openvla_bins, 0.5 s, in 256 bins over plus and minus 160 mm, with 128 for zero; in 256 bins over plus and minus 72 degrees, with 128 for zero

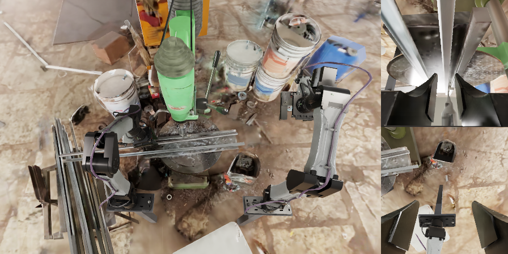R 397 -38 806, 4 2 100, 100 4 -4, 87. L -182 74 1060, 25 46 85, -14 -85 50, 29. Camera 1000, -2 -51 -86

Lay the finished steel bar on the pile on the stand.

128 128 128 128 128 128 255 128 135 139 128 128 128 85
